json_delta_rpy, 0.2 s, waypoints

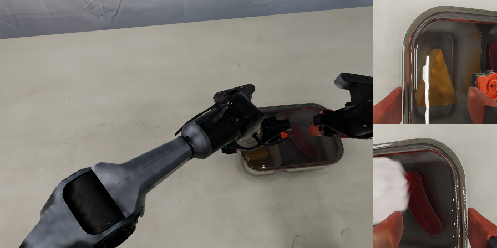R 307 -354 71, 27 28 -92, -4 -95 -30, 61. L 303 -186 70, 22 -31 -92, -1 -95 32, 61. Camera -12 -3 729, 49 -6 -87, -12 -99 0

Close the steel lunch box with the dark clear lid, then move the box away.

{"right": {"position": {"x": -9.7, "y": -5.7, "z": 0.1}, "rotation": {"roll": 3.0, "pitch": 1.9, "yaw": 1.1}, "grip": 0.60}, "left": {"position": {"x": 4.1, "y": -20.4, "z": 2.1}, "rotation": {"roll": -0.6, "pitch": -2.3, "yaw": -0.9}}}
